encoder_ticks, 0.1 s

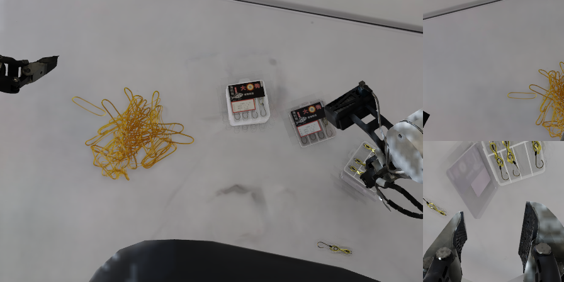R joints -30 -41 23 -101 -26 5 87, 388 -224 109, 2 2 -100, 68 -74 0, 48. L joints 88 -75 -112 -119 56 -26 -64, 458 340 233, 80 -24 -55, -28 -96 0, 120. Camera 175 6 1032, 23 4 -97, 17 -98 0
1707,1583,2308,904,1749,2110,3039,48,3047,1192,771,699,2686,1758,1321,120

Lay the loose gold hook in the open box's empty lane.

1820,1558,2178,942,1818,2226,3045,46,3047,1192,771,699,2686,1758,1321,120
